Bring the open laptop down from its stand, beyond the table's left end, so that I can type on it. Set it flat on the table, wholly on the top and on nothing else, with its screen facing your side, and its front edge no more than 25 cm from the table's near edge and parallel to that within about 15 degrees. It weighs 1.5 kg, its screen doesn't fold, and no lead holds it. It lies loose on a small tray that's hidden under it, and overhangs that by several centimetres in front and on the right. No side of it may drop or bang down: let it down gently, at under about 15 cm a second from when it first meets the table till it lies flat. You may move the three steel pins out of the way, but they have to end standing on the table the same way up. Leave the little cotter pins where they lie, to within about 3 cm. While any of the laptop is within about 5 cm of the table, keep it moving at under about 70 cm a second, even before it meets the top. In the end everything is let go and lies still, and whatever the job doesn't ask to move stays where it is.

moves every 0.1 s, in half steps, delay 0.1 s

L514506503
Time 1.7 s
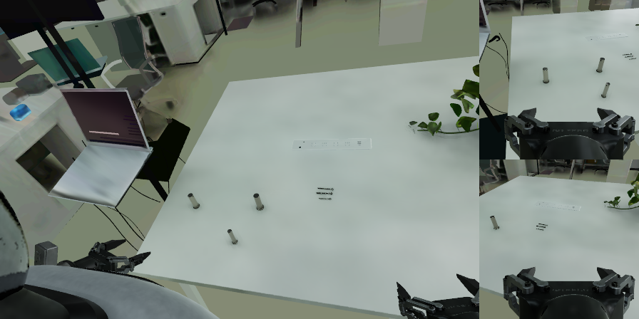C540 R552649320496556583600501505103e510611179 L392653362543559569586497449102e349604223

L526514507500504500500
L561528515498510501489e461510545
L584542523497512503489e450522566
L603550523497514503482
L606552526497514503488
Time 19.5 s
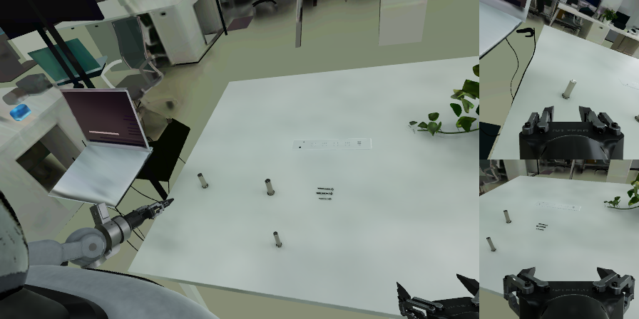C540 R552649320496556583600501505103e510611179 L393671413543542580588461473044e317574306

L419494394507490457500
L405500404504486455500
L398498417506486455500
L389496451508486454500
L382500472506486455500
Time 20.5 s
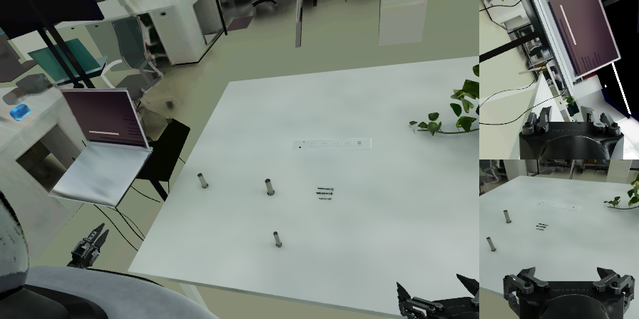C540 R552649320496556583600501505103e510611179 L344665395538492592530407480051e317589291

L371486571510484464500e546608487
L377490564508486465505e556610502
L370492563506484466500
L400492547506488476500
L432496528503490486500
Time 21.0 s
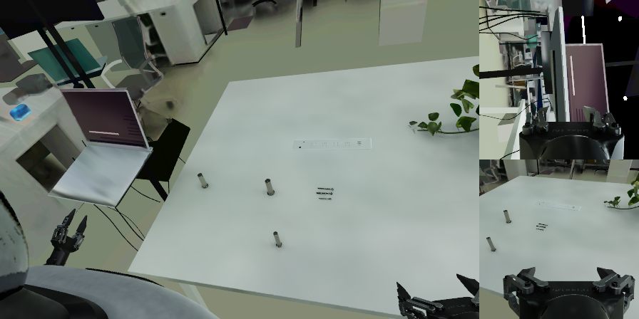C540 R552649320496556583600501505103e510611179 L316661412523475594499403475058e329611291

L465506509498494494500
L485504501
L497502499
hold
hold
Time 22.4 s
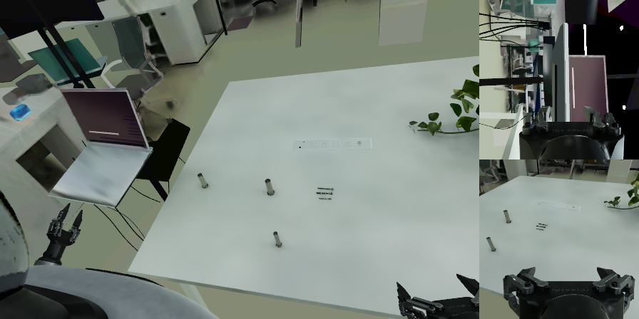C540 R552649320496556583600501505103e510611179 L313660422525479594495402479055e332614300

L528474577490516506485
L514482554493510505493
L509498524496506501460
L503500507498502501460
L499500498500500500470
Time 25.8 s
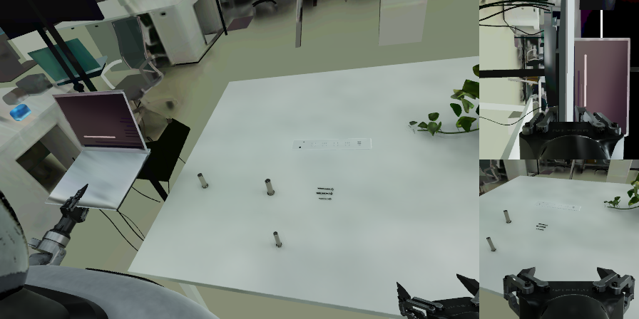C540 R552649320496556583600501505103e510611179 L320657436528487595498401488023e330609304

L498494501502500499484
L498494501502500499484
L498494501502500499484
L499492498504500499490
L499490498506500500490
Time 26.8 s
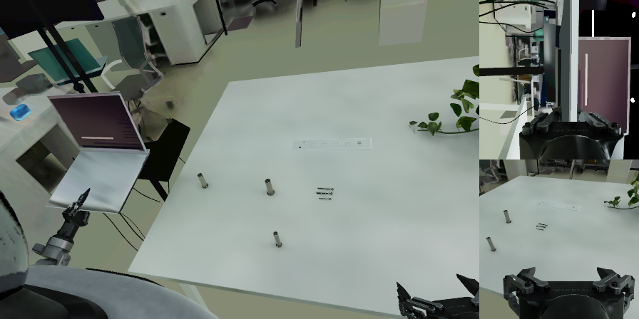C540 R552649320496556583600501505103e510611179 L321659433527480594496402480017e334614306

L495454491515496494490
L494454500514496497490
L489452504514496497490
L488454507511498496490
L488456507511498496490
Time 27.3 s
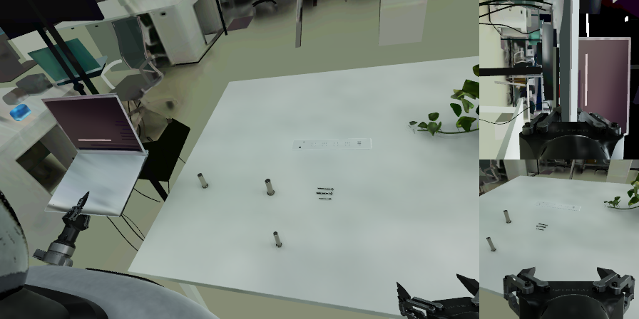C540 R552649320496556583600501505103e510611179 L322659430526477594496403478017e333614303

L488456509511498496490
L488456509512498498490
L492464507509498496490
L493482503
L498496501
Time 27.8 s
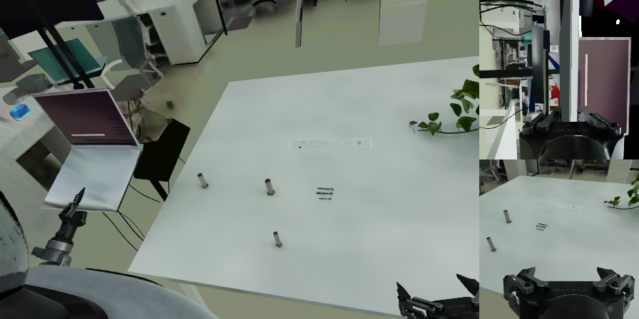C540 R552649320496556583600501505103e510611179 L320653431524472593494404473017e333614303

hold
hold
hold
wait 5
L506500493
L513500489
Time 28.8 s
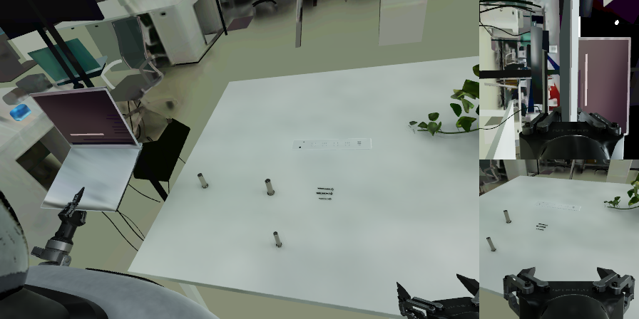C540 R552649320496556583600501505103e510611179 L320653431524472593494404473017e333614303

L527498475
L536496467
L558496450
L575500439
L591500424e475480419
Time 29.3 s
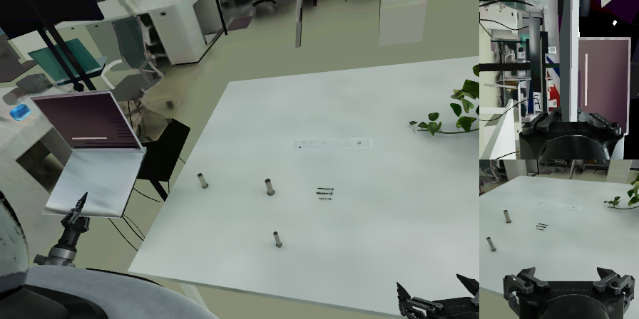C540 R552649320496556583600501505103e510611179 L328654422523472593495404472017e328610293

L601496416e483486412
L601492412
L605494410
L606494408e503494424
L606492408501504497490e512504418
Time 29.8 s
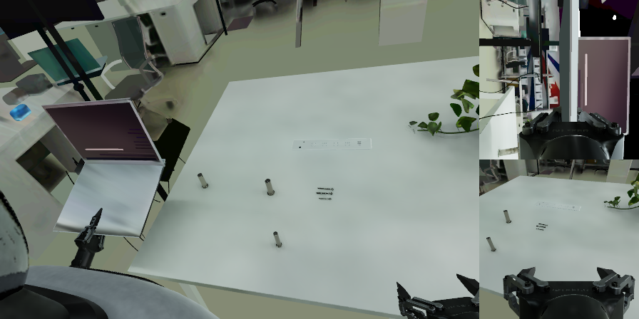C540 R552649320496556583600501505103e510611179 L350654400523472593495404473017e324605275

L602492409
L601494412
L604494409
L609494405501506497490e530510422
L607502405499506498490e541520418
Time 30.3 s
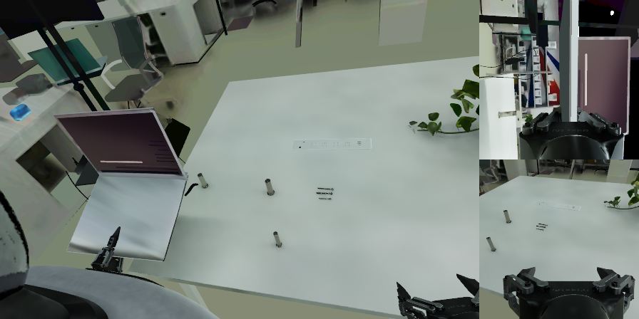C540 R552649320496556583600501505103e510611179 L377654375524472593494404472017e328606258

L602512409
L594540421497500499490
L596564427496502500490
L580590446494502500490
L566608460494502502490e582568473
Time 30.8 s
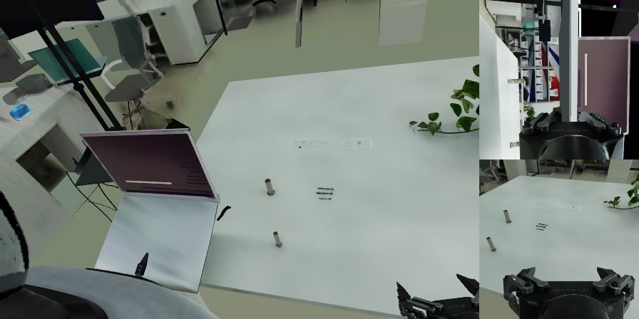C540 R552649320496556583600501505103e510611179 L396664359524474593493404475017e339614246

L555608470494502502490e586566480
L548600473494502502490
L533578481493502503490
L536562482491504504490
L528538485488504502490e517502483
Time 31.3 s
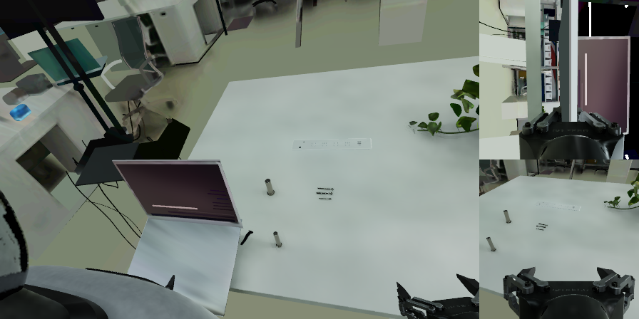C540 R552649320496556583600501505103e510611179 L405687354524479595495402480017e354627244

L522522491486504503490e504490477
L516506492486502503490
L518498495488502502490
L518496495488504502490
L517496494488504502490
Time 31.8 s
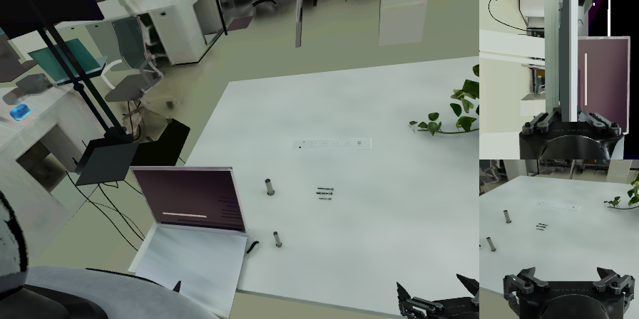C540 R552649320496556583600501505103e510611179 L406693353525492597498400493017e354625241

L517496494491502504490
L517494494492502501490
L516500492496502500509
L515508490
L515512488498504501514
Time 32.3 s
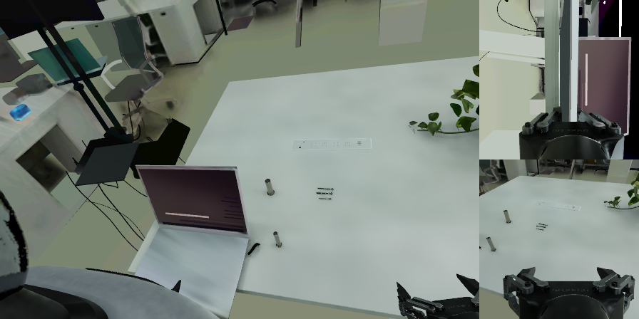C540 R552649320496556583600501505103e510611179 L406692353525497597499400497018e351622240

L515516488496504501507
L514516486496504501514
L514516486496502501509
L509516473490502502513
L506518459482502505508
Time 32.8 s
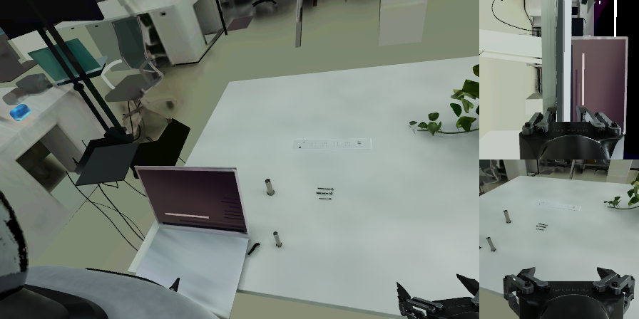C540 R552649320496556583600501505103e510611179 L407691353525495597499400496036e350621240

L498518434468502510507
L493520421456502513500
L495514420453502512500
L498510428455502511500e459406465
L502510444464502507496e475430473
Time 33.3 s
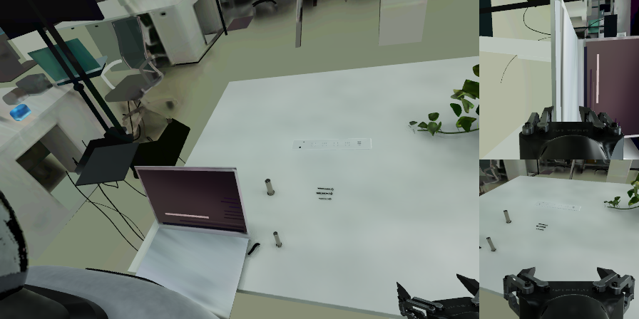C540 R552649320496556583600501505103e510611179 L403692341525523594507403522044e341606233

L502512456474502506500
L504516471484502504500
L503520475490502502500
L504522477491502504500
L504522477491502504500
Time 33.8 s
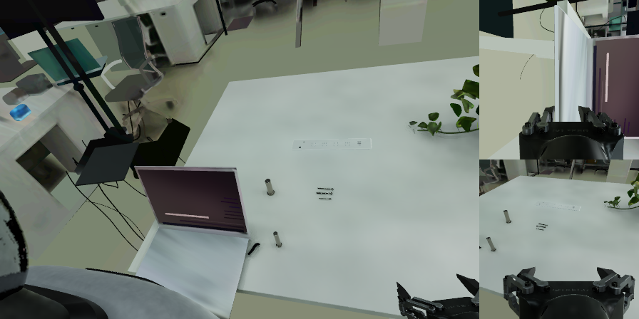C540 R552649320496556583600501505103e510611179 L403690337524533591509406532041e337597231

L504522477493500503500
L502522478493500503500
L501518480493500503500
L499512487
L502506495
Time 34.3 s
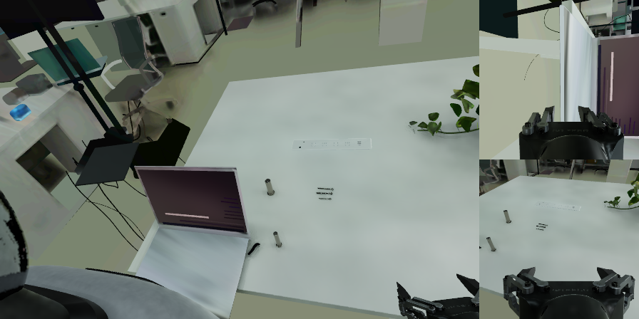C540 R552649320496556583600501505103e510611179 L403692335524536590510407535041e337597230

L501504497
hold
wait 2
L493500503500498500485
L484498508500496500485
L486498508500496500463
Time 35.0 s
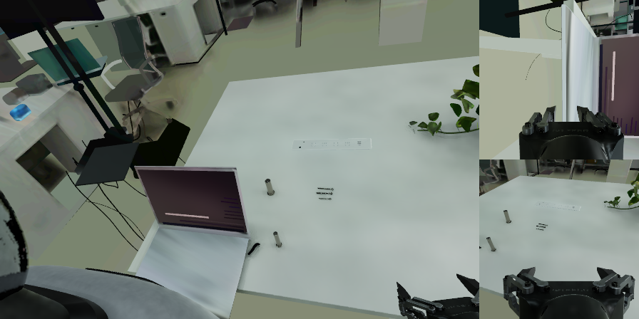C540 R552649320496556583600501505103e510611179 L402693335523537590510407536029e337596230

L495498504500498500471
L498498501500500500483
L499496503502500499489
L499496503502500499489
L499496503502500499489
L500488506
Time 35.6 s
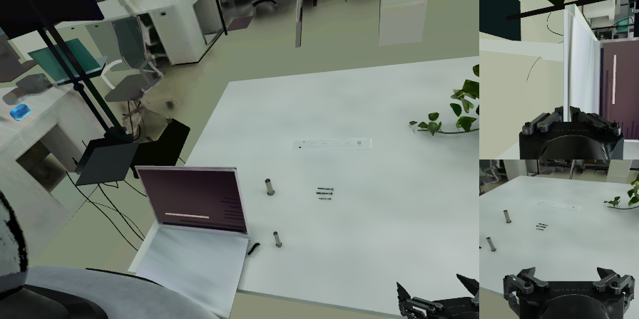C540 R552649320496556583600501505103e510611179 L402693335522537590510407536012e337596230

L502480512
L506480528
L511480545
L514482559
L516482564
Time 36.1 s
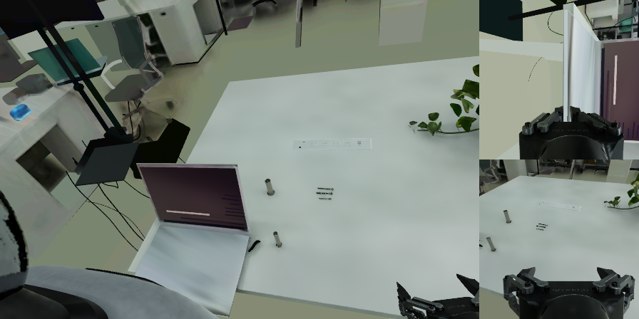C540 R552649320496556583600501505103e510611179 L402692339522539589510408538012e336597232

L516484564
L516484564
L515484563
L515486563504502499490e510532515
L515486563e512532515
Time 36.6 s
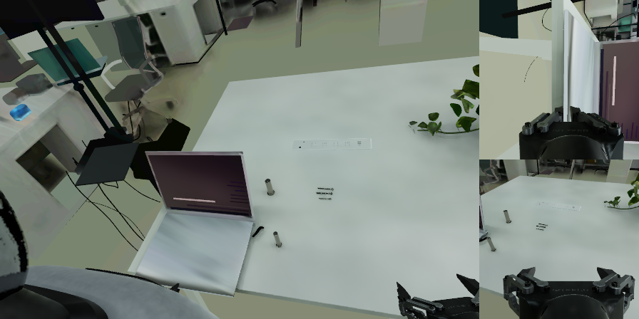C540 R552649320496556583600501505103e510611179 L405692352522539589510408538012e337604237

L515484563
L515488561
L513492557
L509500539
L506508521
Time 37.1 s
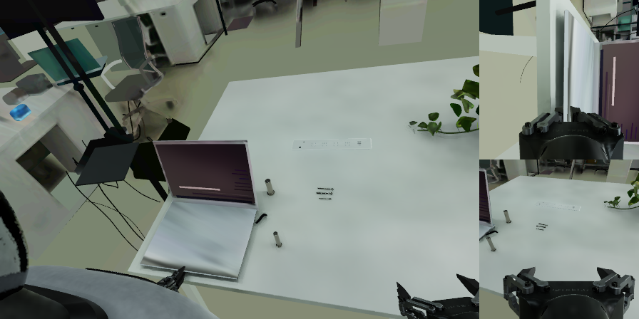C540 R552649320496556583600501505103e510611179 L408692364523538589510408537013e339611241

L503504507502502499514
L504494505502502499509
L504492505502502499507
hold
hold
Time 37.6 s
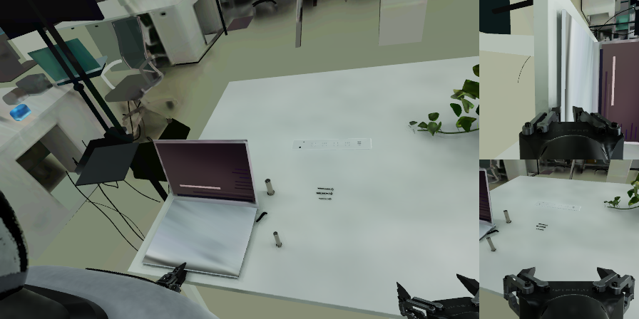C540 R552649320496556583600501505103e510611179 L409693365523537590510407536021e339612242

hold
L498498490
L495498481
L490484463500500500521
L488474451500500500521
L485452437500500500540
L480436431500500500540
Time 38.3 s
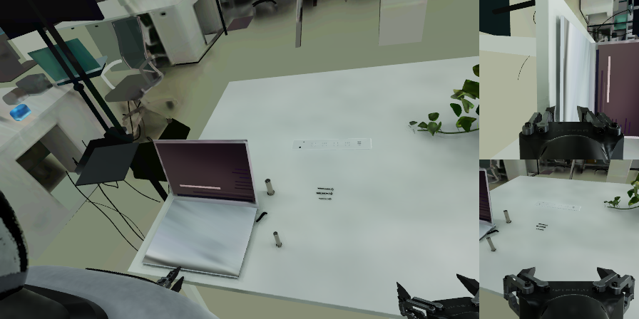C540 R552649320496556583600501505103e510611179 L407688357524537590509407535042e337605238

L486444446500500500540
L491464465498500501537e497454471
L497482486500500500524e505480481
L498496494500498500513
hold
